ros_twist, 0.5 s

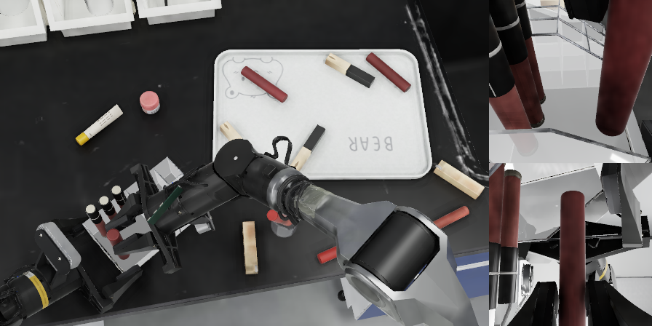R 298 139 113, -14 86 -48, -98 -20 -6, 17. L 312 167 27, 47 -78 -41, -85 -52 1, 93. Camera 0 8 968, 41 -7 -91, -17 -99 0

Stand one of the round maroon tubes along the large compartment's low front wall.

right_twist: {linear: {x: -0.012, y: 0.002, z: -0.033}, angular: {x: 0.00, y: 0.00, z: 0.00}}
right_gripper: {position: 0.002}
left_twist: {linear: {x: 0.000, y: 0.000, z: 0.000}, angular: {x: 0.00, y: 0.00, z: 0.00}}
left_gripper: {position: 0.083}
